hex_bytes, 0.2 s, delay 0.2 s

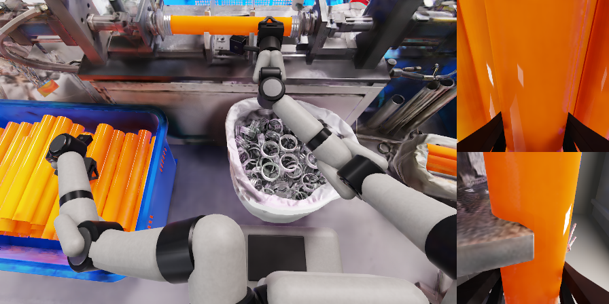R 101 504 621, 5 14 99, 1 -99 14, 45. L -497 765 254, 0 100 -2, 100 0 -10, 45. Camera 1131, -3 92 40, 100 3 0

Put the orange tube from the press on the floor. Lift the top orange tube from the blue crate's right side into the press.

8058836C980780B808FF982E80E5F08758208B8FF4
